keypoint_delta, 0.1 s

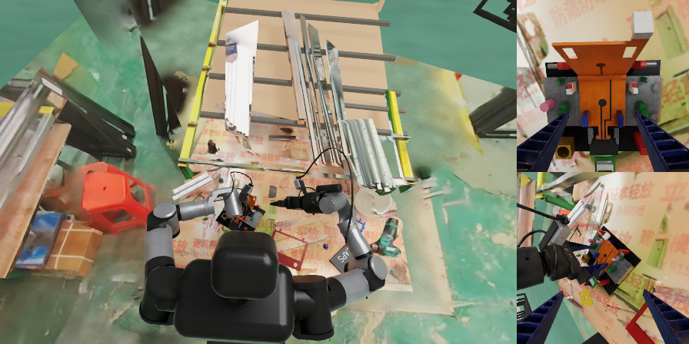R 114 1152 371, -69 68 26, 72 67 16, 102. L -64 1297 393, 13 96 23, 86 0 -51, 87. Camera 1379, 1 91 42, 100 -1 0

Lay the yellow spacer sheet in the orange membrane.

R500500500497497499503503501 L499485497504500498496500502
